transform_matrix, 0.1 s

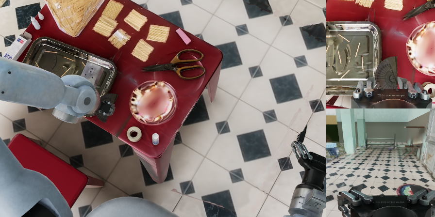R 547 -221 158, 96 11 -24, 12 -99 2, 103. L 317 354 54, 21 4 -98, 14 -99 -1, 51. Camera 122 26 1210, 23 14 -96, 52 -85 0
right matrix: 0.233 0.121 0.965 0.547 0.048 -0.992 0.113 -0.221 0.971 0.020 -0.237 0.158; gripper: 0.103
left matrix: 0.968 0.141 0.207 0.317 0.136 -0.990 0.037 0.354 0.210 -0.007 -0.978 0.054; gripper: 0.051

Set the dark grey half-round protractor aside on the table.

left matrix: 0.972 0.115 0.203 0.305 0.113 -0.993 0.021 0.324 0.204 0.002 -0.979 0.051; gripper: 0.038
